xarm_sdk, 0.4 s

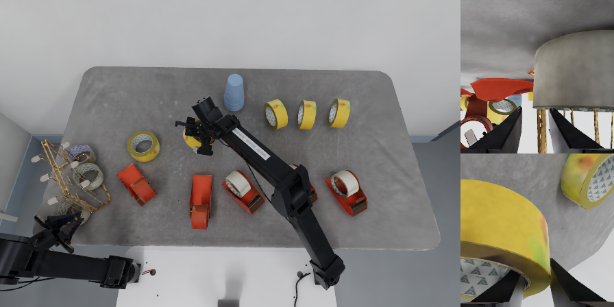R 457 136 121, 35 57 -75, -11 82 57, 19. L 158 484 58, 71 -51 -49, 59 81 1, 22. Camera 0 1 907, 42 -1 -91, 1 -100 1
right.set_servo_cartesian([457.3, 136.1, 120.6, 142.7, 20.4, 172.9])
right.set_gripper_position(182)
left.set_servo_cartesian([158.5, 483.7, 57.5, 178.8, 60.4, 143.2])
left.set_gripper_position(210)

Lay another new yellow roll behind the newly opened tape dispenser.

right.set_servo_cartesian([409.7, 144.9, 101.0, 161.4, 27.5, 187.2])
right.set_gripper_position(0)
left.set_servo_cartesian([132.6, 501.4, 86.9, 170.3, 59.3, 132.9])
left.set_gripper_position(216)
